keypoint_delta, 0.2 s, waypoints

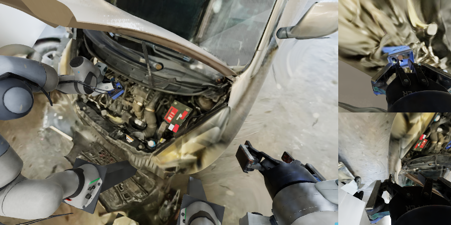R 185 426 -9, 11 88 47, -96 -3 29, 88. L -526 945 385, -1 100 -1, -94 -2 -34, 35. Camera 1631, -13 97 21, 99 13 0

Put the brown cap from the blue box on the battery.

L499505502509501505500498502
